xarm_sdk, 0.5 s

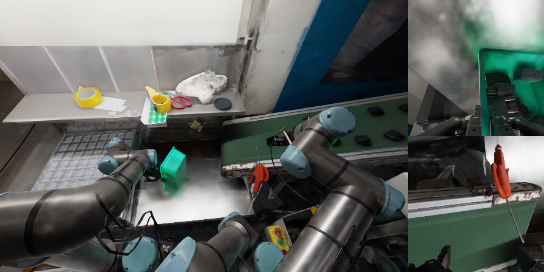R 378 -294 421, 48 0 -88, 0 100 0, 88. L 344 234 136, -18 -72 -67, 97 -25 1, 11. Camera -76 27 949, 68 0 -74, 4 -100 3
right.set_servo_cartesian([377.8, -293.7, 421.5, 179.7, 28.7, 179.7])
right.set_gripper_position(850)
left.set_servo_cartesian([343.8, 234.3, 135.6, 179.4, 47.7, 75.0])
left.set_gripper_position(105)

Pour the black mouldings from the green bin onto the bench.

left.set_servo_cartesian([327.7, 198.2, 139.6, 181.9, 55.2, 77.0])
left.set_gripper_position(3)
